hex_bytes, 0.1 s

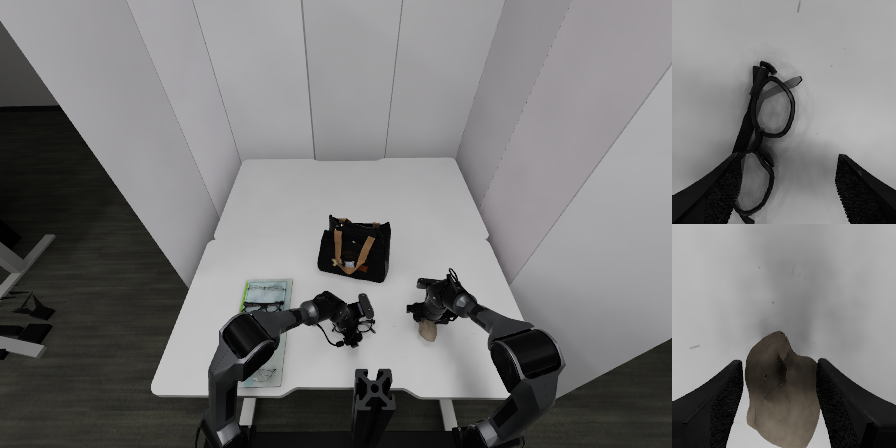R 267 894 436, 3 99 15, 99 0 -16, 52. L 37 917 413, 29 95 13, 29 4 -96, 65. Camera 973, -1 72 69, 100 2 0

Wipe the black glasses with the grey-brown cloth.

8008008008008008009677CD8107E983187C767589
